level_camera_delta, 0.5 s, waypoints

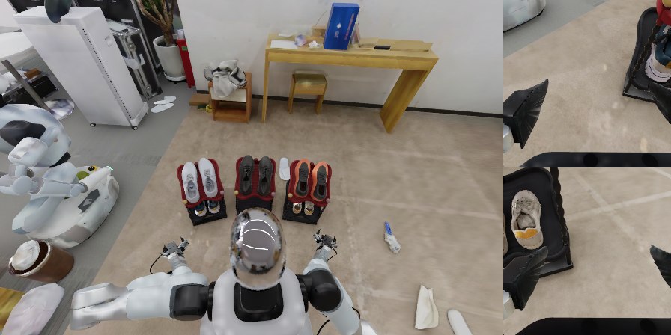R 477 1297 539, 45 37 81, 87 2 -49, 93. L -457 1217 455, -46 47 75, 85 0 52, 93. Camera 1557, 0 77 64, 100 0 0

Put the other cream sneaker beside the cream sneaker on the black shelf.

R607433432489522504501 L500500500500500500501
